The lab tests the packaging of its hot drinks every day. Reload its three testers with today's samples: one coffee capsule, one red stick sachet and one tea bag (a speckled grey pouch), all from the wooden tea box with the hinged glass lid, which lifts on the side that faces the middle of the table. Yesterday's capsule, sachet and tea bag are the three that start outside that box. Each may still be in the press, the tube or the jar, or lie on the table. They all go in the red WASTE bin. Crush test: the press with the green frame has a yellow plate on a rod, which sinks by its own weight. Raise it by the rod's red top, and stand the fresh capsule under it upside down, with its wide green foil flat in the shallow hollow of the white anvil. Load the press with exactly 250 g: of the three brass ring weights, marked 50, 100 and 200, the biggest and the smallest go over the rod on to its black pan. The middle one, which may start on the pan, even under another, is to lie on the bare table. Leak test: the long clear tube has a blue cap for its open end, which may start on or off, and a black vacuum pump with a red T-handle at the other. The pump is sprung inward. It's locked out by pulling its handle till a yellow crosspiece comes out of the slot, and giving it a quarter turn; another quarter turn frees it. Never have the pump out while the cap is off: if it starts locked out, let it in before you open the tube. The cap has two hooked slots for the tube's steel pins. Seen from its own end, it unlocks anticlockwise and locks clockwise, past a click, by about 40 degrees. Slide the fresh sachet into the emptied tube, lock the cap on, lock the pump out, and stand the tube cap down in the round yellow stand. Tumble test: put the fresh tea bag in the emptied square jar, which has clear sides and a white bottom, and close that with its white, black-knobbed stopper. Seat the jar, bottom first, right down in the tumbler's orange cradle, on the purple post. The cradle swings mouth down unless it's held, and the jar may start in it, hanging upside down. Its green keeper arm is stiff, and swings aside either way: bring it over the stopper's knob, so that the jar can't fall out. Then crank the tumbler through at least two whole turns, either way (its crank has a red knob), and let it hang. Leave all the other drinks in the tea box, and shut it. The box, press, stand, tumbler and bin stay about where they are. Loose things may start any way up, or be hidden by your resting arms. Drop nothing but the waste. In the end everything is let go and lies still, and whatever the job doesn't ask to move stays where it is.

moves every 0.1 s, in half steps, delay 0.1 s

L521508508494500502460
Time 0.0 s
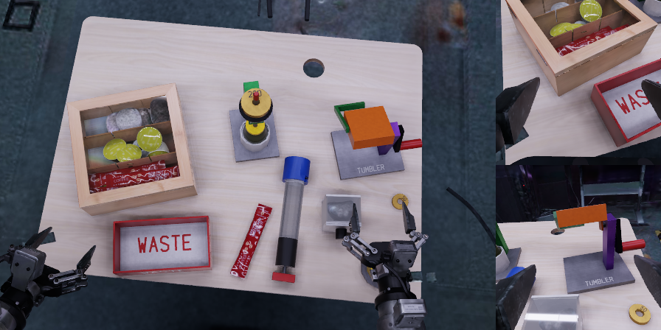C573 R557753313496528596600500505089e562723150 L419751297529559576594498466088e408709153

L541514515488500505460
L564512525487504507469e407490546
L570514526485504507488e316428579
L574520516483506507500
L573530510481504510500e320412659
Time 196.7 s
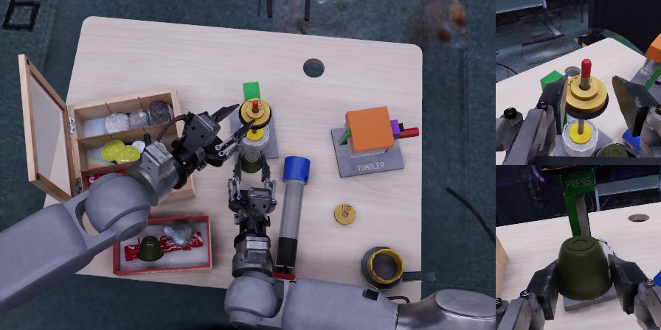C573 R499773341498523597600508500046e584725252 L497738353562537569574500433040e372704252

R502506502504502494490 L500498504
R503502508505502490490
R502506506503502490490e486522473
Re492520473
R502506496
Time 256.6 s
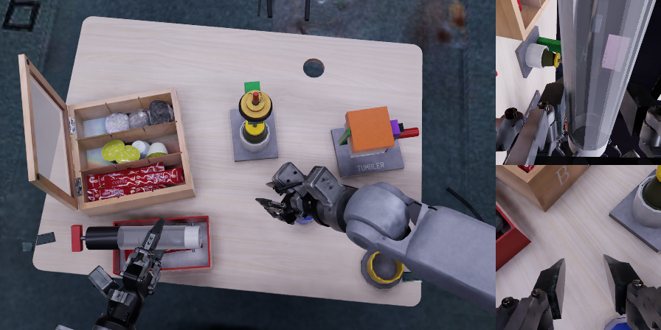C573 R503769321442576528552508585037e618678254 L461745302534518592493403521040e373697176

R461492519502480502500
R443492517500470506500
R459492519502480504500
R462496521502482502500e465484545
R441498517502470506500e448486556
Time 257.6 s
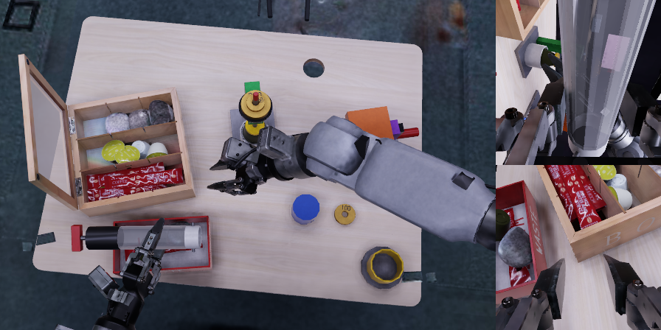C573 R478766327430571501510508599037e597674277 L461744302534518592493403521040e373697176

R451504516502474504500
R453504518502480504500
R463502517502484502500
R469504515502484502500
R469504513500486502500e459518515
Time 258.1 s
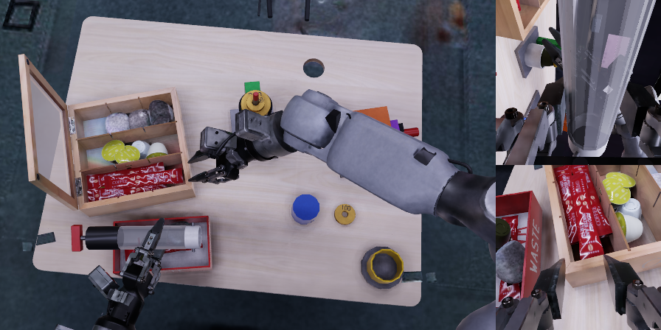C573 R468767330428569489491507599037e585676284 L461744302534518592493403521040e373697176

R477504512500490502500e467520511
R479502508500492504500
R486500505
R490500505500496502500
R488500503
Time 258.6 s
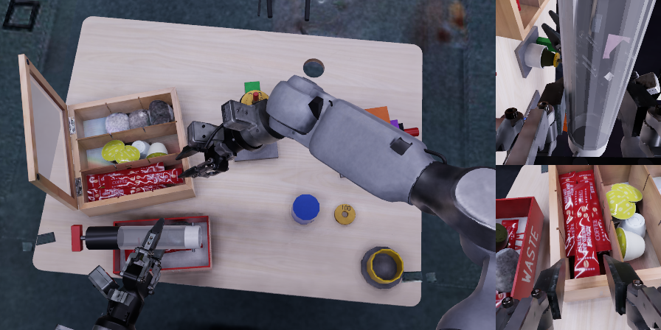C573 R463767332429568483482506598037e578678287 L461744302534518592493403521040e373697176

R486502503500496502500
R486502501500494502500
R488502503502494500500
R490500503500496500500
R494500502
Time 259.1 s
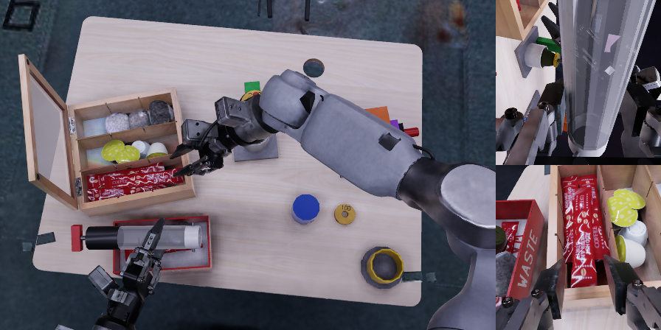C573 R460768333429567480478506597037e574679289 L461744302534518592493403521040e373697176

hold
hold
hold
hold
R498506496504500494500
R498510494505502488500
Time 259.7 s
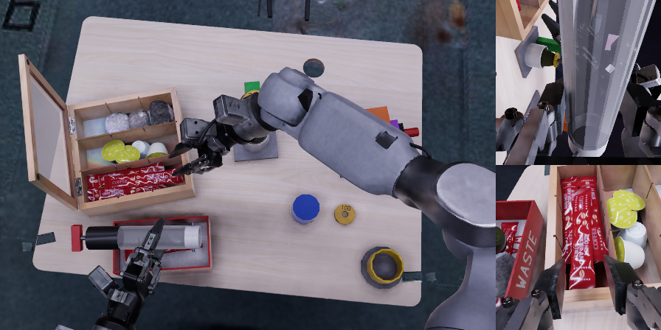C573 R460768334429568480478506597037e572678289 L461744302534518592493403521040e373697176

R495514490508502479500
R495520490510502473500
R491524489506496471500
R493528493500492472500
R496520500501494482500e459506509
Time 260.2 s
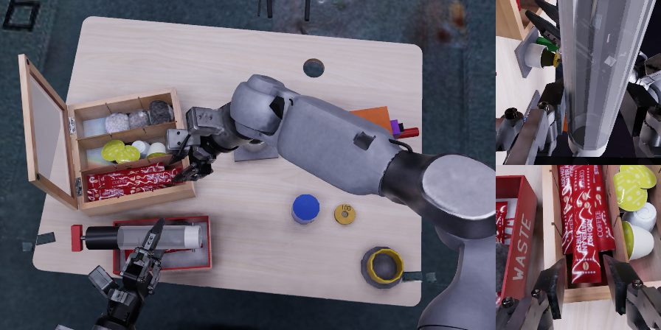C573 R459773331445582484479506598037e567674292 L461744302534518592493403521040e373697176

R498516506501496488500e472514502
R496516502497498492500
R494516500497498492500
R500512502500500494500
R500514502500500494500
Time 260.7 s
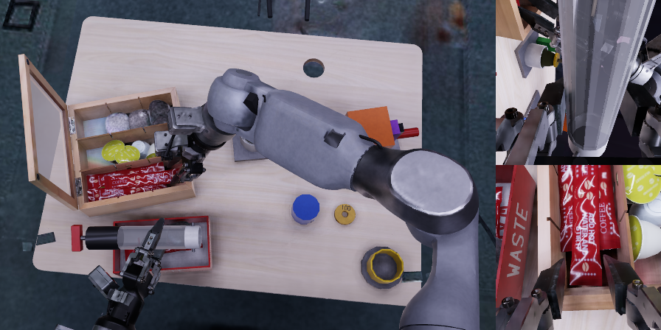C573 R459777331454587481477509597037e558675293 L461744302534518592493403521040e373697176

R500516502
R498516500500500494500
R502516500500500494500
R500510500502500496464e496516498
R502506500500500498464e502514496
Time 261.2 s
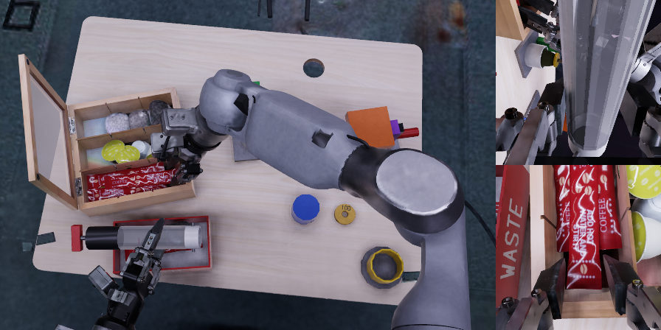C573 R458780332458589481477510597032e555676294 L461744302534518592493403521040e373697176

R498498498498500502474
R502500502500500500476
R500500502500500500476
R502500502500500500476
hold
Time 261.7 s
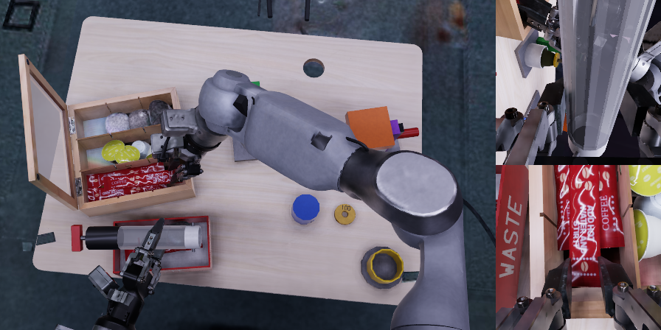C573 R458781332458589480476510597026e556678293 L461744302534518592493403521040e373697176

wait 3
R496480500501502508490
R492460499501504516490
R492446501504510524490
R492442499504516528490
R498450494504522528490
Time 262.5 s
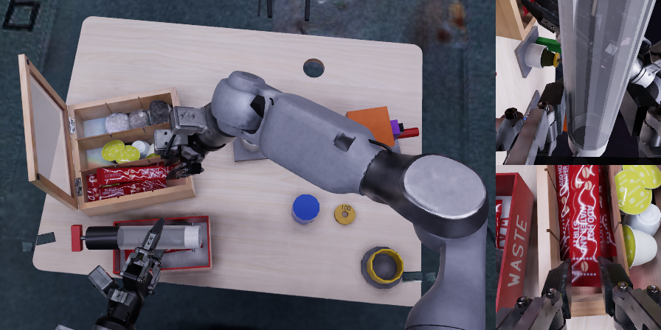C573 R457773332446583485481506598026e564678291 L461744302534518592493403521040e373697176

R501458490504524526490e585534463
R529464486509512513490
R555468486514504503490
R550474494514502499490
R552478496514498495490
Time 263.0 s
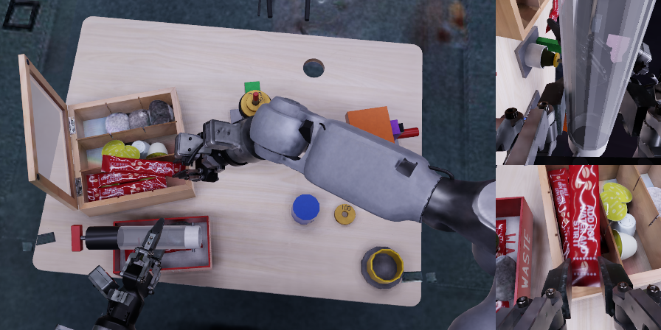C573 R463764330435576499493495600026e585680284 L461744302534518592493403521040e373697176

R562478495517496493490
R572476500517498491490
R546486498509498493490
R544486502512498495490
R561484505515498493490
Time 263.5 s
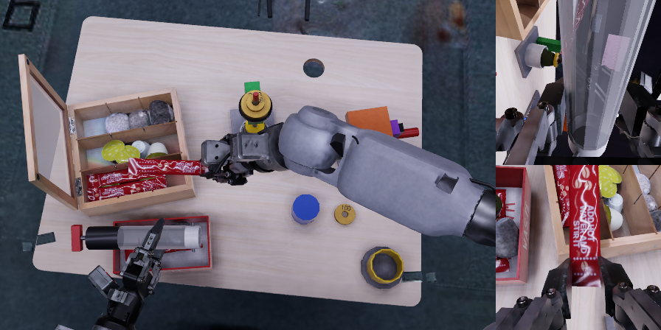C573 R476759330439579507489483598026e596673278 L461744302534518592493403521040e373697176

R575480508517498493490
R543484505512498495490
R543488505512498495490
R559484509515496493490
R575482514517498493490
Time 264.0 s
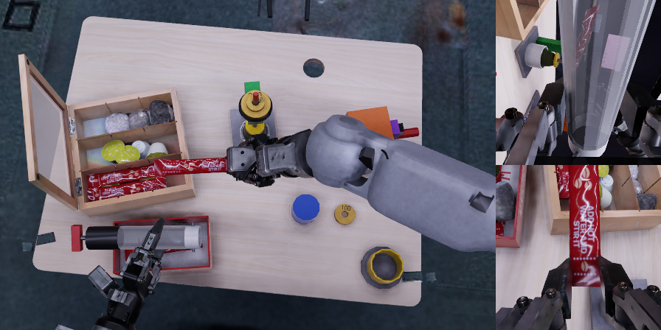C573 R490756332443581516485472595026e605668272 L461744302534518592493403521040e373697176

R545486506512500495490
R545488504512500495490 L505504514
R559484507515496493490 L510506525
R573482514517498491490 L513508531
R545488506510500495490 L510506519e516526501
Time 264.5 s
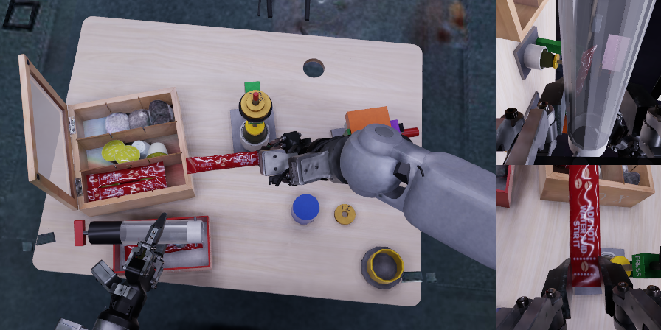C573 R505752334448582525481460590026e614664263 L462745305534518592493403521040e375701177

R543488505510498495490 L515510533502494500490e538552497
R559484509515496493490 L520516553502488498490
R569482510517498493490e534498447 L523516558504486498490
R551486506512500495490e527504458 L520514553504486500490
R528492502506500498490 L520514545504486498490
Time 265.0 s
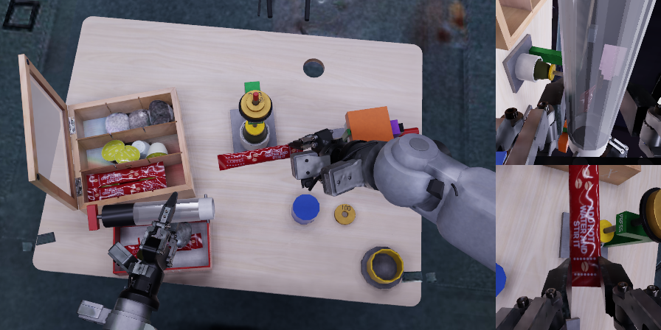C573 R519749337452581534477451584026e620661253 L466748316527515595491402518040e385716179

R518494503506498500490 L517512537504488498490e576556494
R516494503506500500490 L514514529502490498490e571544488
R516496503 L508512523500490498490
R508498501 L503506516
R504498502 L507506511502498500490
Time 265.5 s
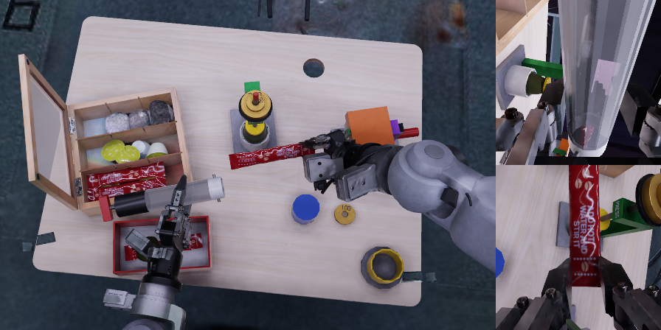C573 R524748337453580537476448582026e623661249 L469750323518513598488402515040e400727179

L505506512502496500490e541516489
L507506511e549518486
L503508512500496498490
L503508512500494500490
L505504512
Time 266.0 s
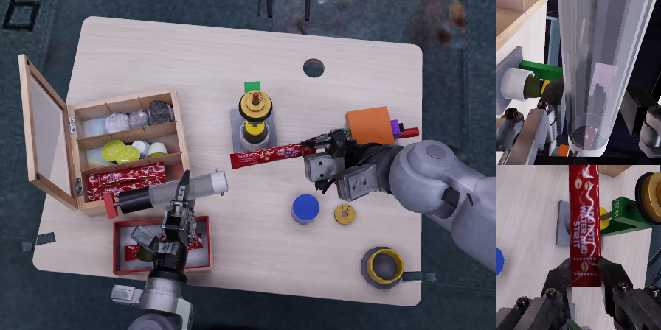C573 R524748337453580537476448582026e623661249 L470751326515511598488402513040e407730178

L507504509
L502504506
Le514504497
Le514502495
hold
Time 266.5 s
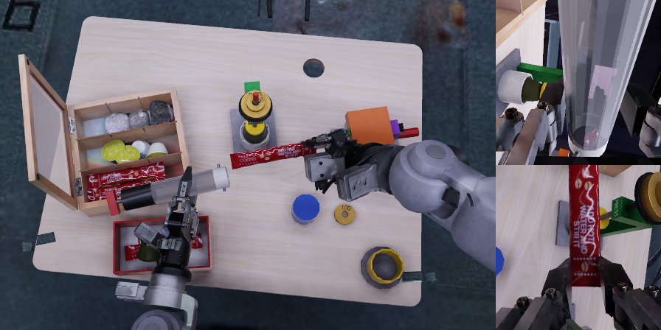C573 R524747337453580537476448582026e623661249 L471751328514511598488402513040e410732179

hold
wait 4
R499496488501496492490
R498494474503494488490
R492494481501496492490
R491498483500498494490
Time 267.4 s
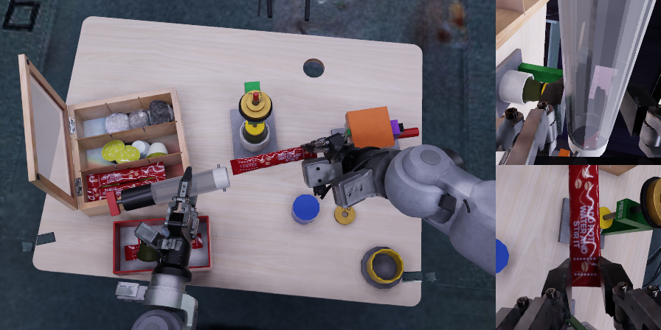C573 R524747335456582538472448580026e623660249 L471751328514512598488402513040e410732178

R491498485502498494490
R489498485
R487500491
R486502497
R484502497
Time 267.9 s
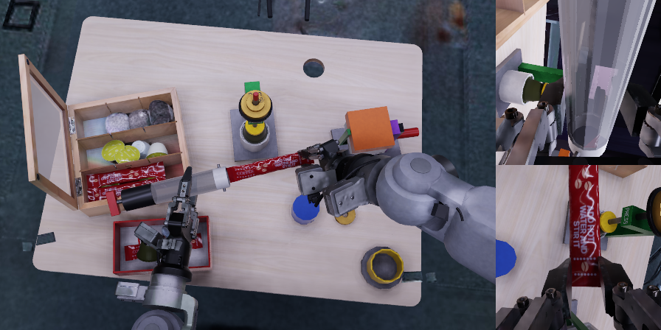C573 R522746332459583538469448580026e623659249 L471751328514512598488402513040e410732178

R484502495
R481502493
R482502495
R488500497
R494500498
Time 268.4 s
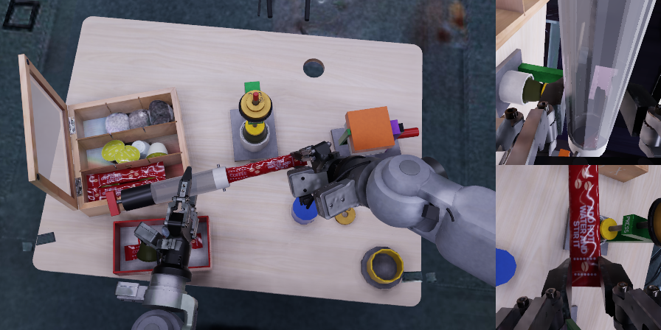C573 R519747331459583538469448580026e621660252 L471751328514511598488402513040e410732178

hold
hold
R478502496
R457504491
R443504487
R439504487
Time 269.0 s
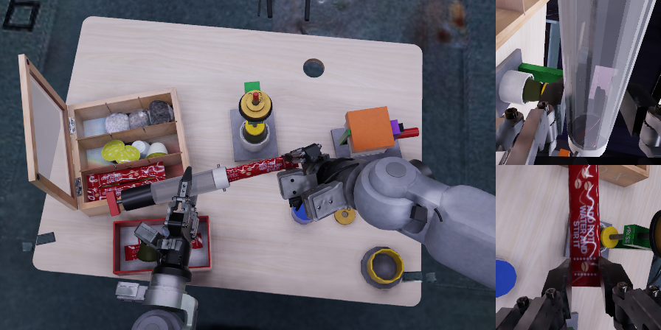C573 R514747330459583538469449580026e619661255 L471751328514512598488402513040e410732178

R437504485
R439504487
R461502491
R467502493
R469502492
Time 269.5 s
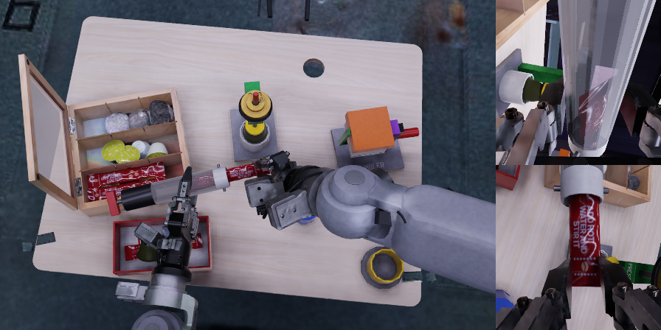C573 R502749328459583538469449580026e613663264 L471751328514512598488402513040e410732178

R465502491
R473502494
R478502496
R482500497
R484500497e485488515
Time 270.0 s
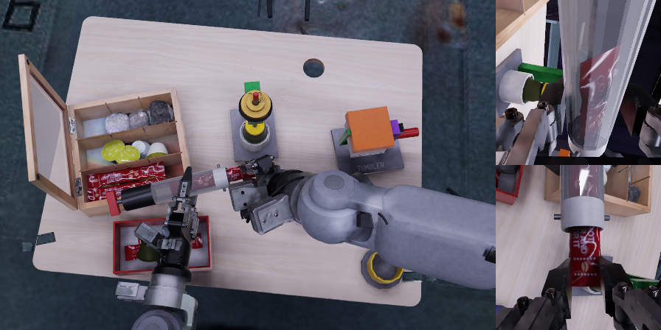C573 R495749326459583538469448580026e609664268 L471751328514512598488402513040e410732178

R486502499e485484515
R488502501
R488502501
R494500500500500500518
R498500500500500500518
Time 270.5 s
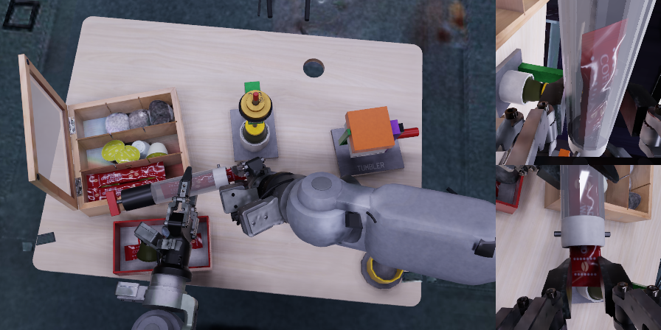C573 R492749325459583537469448580026e606663271 L471751328514512598488402513040e410732178

R500500502500500500515
R500500502500500500506
hold
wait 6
R515484493
R529466486
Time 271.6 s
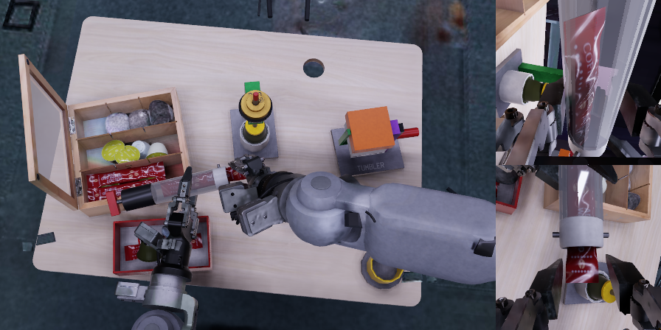C573 R492749325459583537469448580042e606662271 L471751328514512598488402513040e410732178

R525456486498506502531
R511456487496512504531
R499464486495522508522
R493472487493528513507e475386514
R518498495493528509500
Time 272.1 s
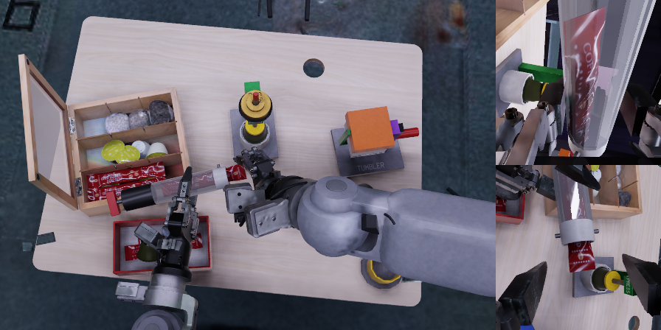C573 R494740321458582538483451586071e610655268 L471751328514512598488402513040e410732178

R534520497491528509500
R542536493489532511500e520508480
R543540490489532513500
R543542486489530513500
R541542487487532513500e522522476
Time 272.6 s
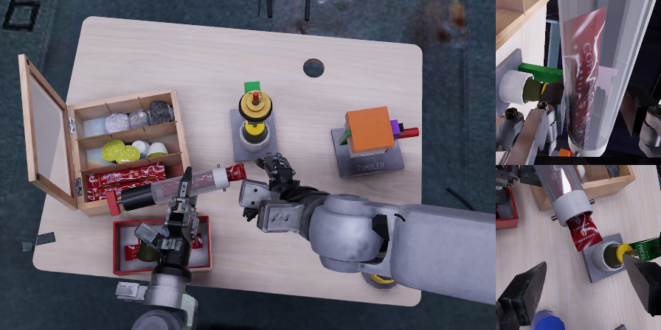C573 R502745320460581543512458590071e611650265 L471751328514512598488402513040e410732178

R537540487487532515500e516510481
R541540491489530513500
R543542488487532513500
R541542489487532513500
R539538489489532513500e513506483
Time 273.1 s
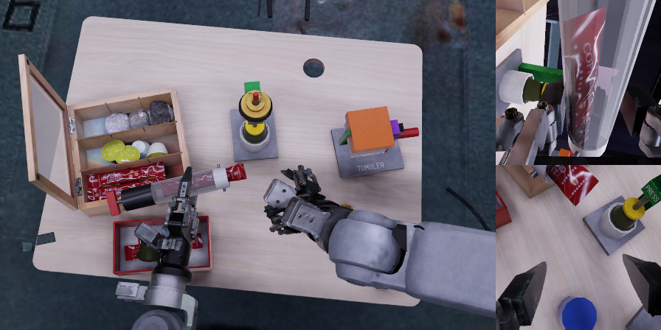C573 R511755318462580546543471586071e617656259 L471751328514512598488402513040e410732178

R539538489489532513500e509498485
R543540490489530511500
R543540490487532513500
R543542490487532513500
R538536493491528511500
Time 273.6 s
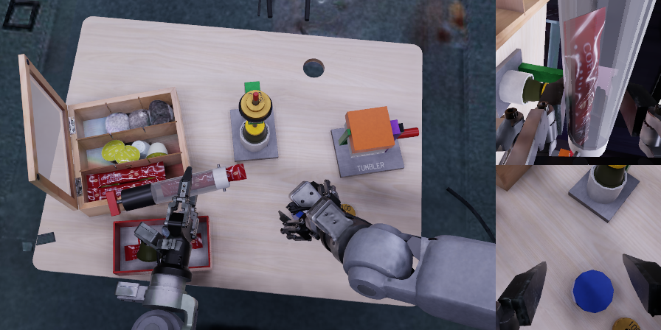C573 R520764316466581548569486572071e620659254 L471751328514512598488402513040e410732178

R528526494493520509500
R522520494493516507500
R522518496495516506500
R520516498496514504500
R518516497496510504500
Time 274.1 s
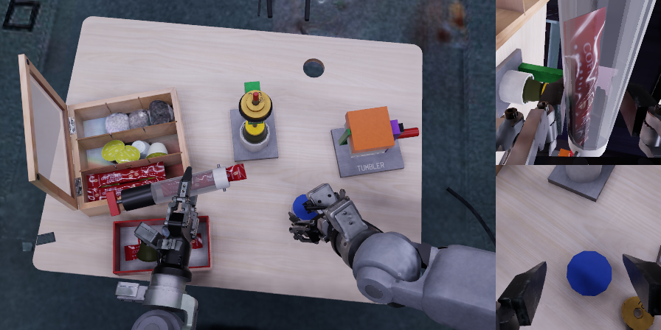C573 R526769315468581549580496559071e622663250 L471751328514512598488402513040e410732178

R514512497496508504500
R516512497496510502500
R514512497496510502500
R514512497496510504500
R510508497498506502500
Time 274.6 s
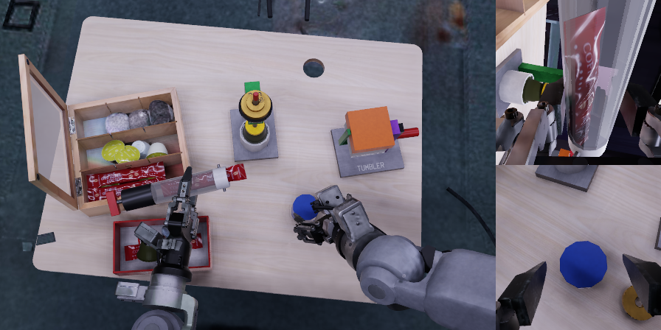C573 R528772314469581549585501553071e623664248 L471751328514512598488402513040e410732178

R506504498
hold
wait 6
R496518500
R492534501500502500500
R490542503
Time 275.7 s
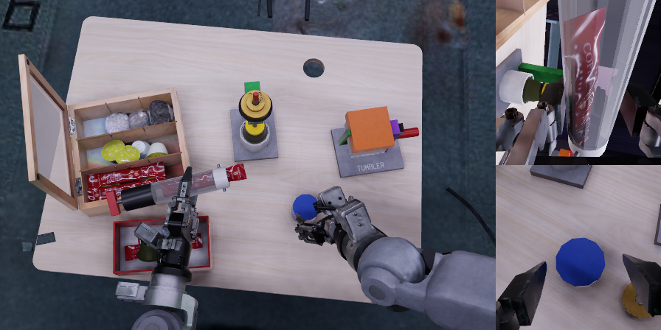C573 R529775314469581550586501551071e623665248 L471751328514512598488402513040e410732178

R492540503
R496524504
R496520504
R495520506
R496522504
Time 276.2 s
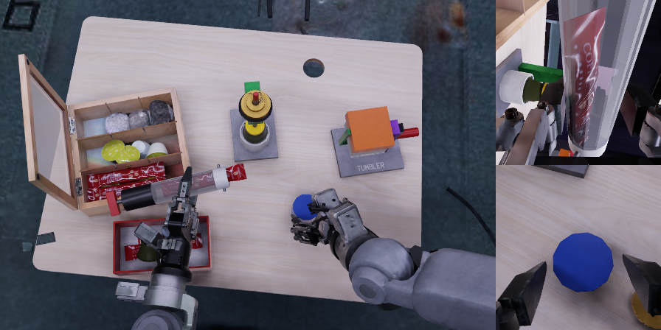C573 R528782315470581550586501550071e620669253 L471751328514512598488402513040e410732178

R498516502
R496514502
R496514504
R496516504e496516500
R496516504e496516500
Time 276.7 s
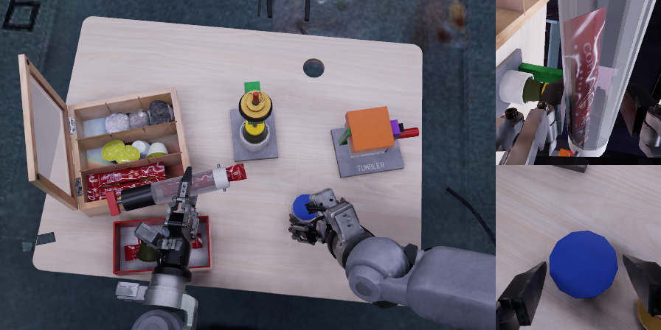C573 R527785316470581550586501550071e619671255 L471751328514512598488402513040e410732178

R496512502
R496504502500500500460
R498500502500500500460
R498500502500500502460
R498500500500500502460
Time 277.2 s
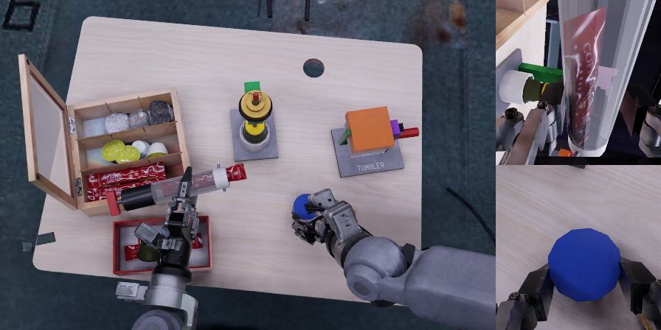C573 R527787316470581550586501550054e618673255 L471751328514512598488402513040e410732178

R500500502500500500460
R500500502500500500460
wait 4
R500474502 L491490491500498494490
R500450500 L481482484499498488490
R494432502502498506490 L470470476501500484490
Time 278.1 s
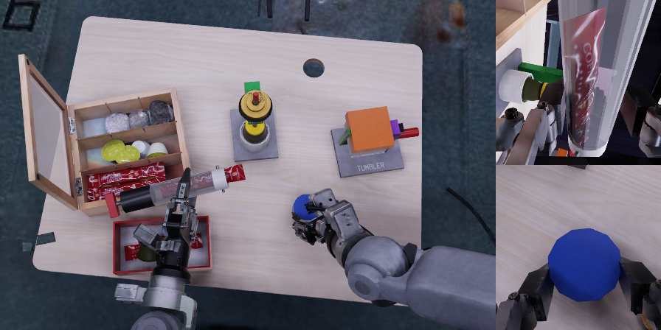C573 R527785316470582549587502550054e619672253 L470751326514512598484402514040e410731177

R488432499501496512490 L464464471501500482490
R481446493500494522490 L468470474499498486490
R475458490503490532490e531498437 L476476482499500490490
R479466488503490536490e529504435 L487484491
R483472485499492536490 L494492498
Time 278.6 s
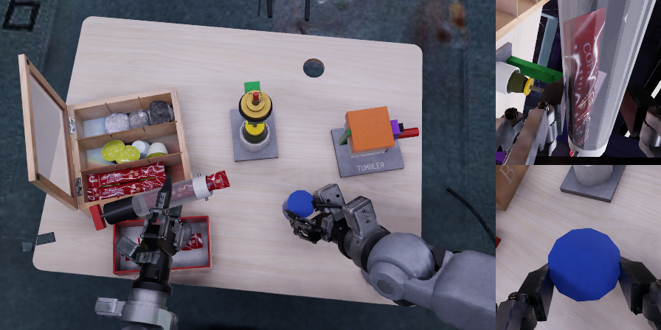C573 R521771314451573547581518557054e625667243 L464745321515511598472405515040e406725170

R483470487499492536490
R483470489501492536490
R483474489501492534490
R481474487501490534490
R479472488501490536490
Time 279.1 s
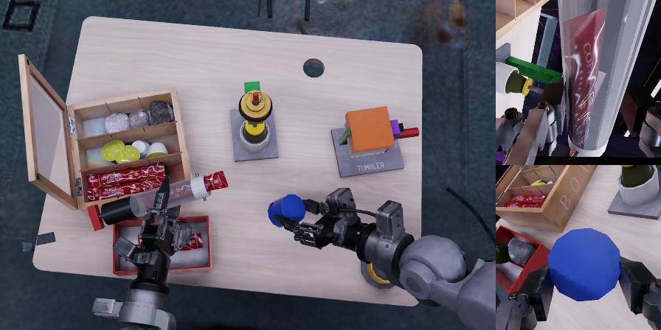C573 R514762310425552541564543564054e628668235 L463744321515511598472405514040e406724169

R481474487501490536490
R479476486499490534490
R477476486499490534490e491536509
R475474486501490536490e489542513
R475474486501490536490
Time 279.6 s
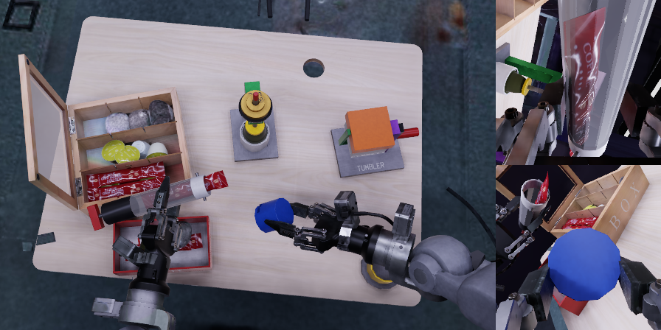C573 R507753306408523532539560569054e627674236 L463744321515510598472405514040e406724169

R475476484501488534490
R477478488500490530490
R483490493500494520490
R485490493499496518490
R485486493499494518490
